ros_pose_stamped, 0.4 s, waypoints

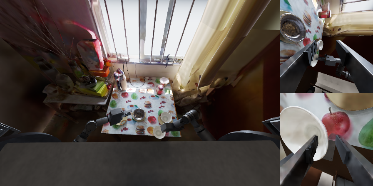R 290 -230 67, -2 28 -96, 7 -96 -28, 36. L 403 81 233, 44 -84 -30, 14 -27 95, 40. Base. Camera 62 2 976, 59 -1 -81, -1 -100 0
right_pose: {position: {x: 0.2897, y: -0.2304, z: 0.0671}, orientation: {x: -0.989, y: -0.035, z: 0.003, w: 0.140}}
right_gripper: {position: 0.0356}
left_pose: {position: {x: 0.4033, y: 0.0812, z: 0.2327}, orientation: {x: 0.784, y: 0.192, z: 0.140, w: 0.573}}
left_gripper: {position: 0.0396}
base: {forward: 0.0000, left: 0.0000, turn_left: 0.000}

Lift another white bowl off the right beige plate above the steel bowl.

right_pose: {position: {x: 0.2875, y: -0.2300, z: 0.0636}, orientation: {x: -0.989, y: -0.037, z: 0.005, w: 0.142}}
right_gripper: {position: 0.0313}
left_pose: {position: {x: 0.4035, y: 0.0813, z: 0.2326}, orientation: {x: 0.784, y: 0.191, z: 0.140, w: 0.574}}
left_gripper: {position: 0.0401}
